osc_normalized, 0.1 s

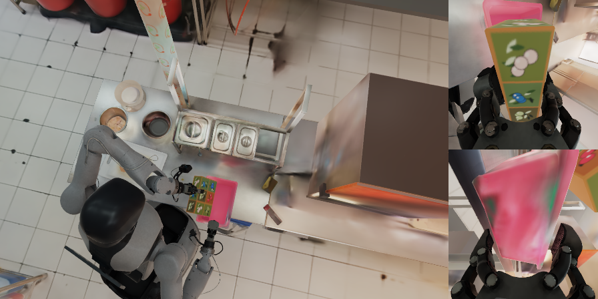R 228 -300 45, 94 34 0, -1 0 100, 101. L 310 -148 204, 32 -58 -75, 26 -71 66, 63. Camera 269 -334 1607, 21 13 -97, 54 -84 0

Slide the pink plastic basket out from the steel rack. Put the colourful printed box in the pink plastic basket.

[-0.084, -0.097, 0.030, 0.042, 0.026, -0.035, -0.68, 0.046, -0.100, -0.032, 0.000, 0.000, 0.000, 0.61]
